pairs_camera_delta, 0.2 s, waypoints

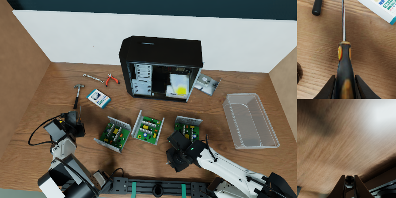R 104 310 752, -35 54 76, 44 82 -38, 10. L -376 138 821, -11 -23 97, 99 -12 9, 21. Camera 870, 0 -50 -87

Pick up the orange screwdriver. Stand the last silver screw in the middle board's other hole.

R: position x=-8 y=-35 z=-33 rotation rx=+15.0 ry=-4.8 rz=-14.4 grip=-6 | L: position x=+52 y=-18 z=-50 rotation rx=-0.8 ry=-1.4 rz=+10.4 grip=-6
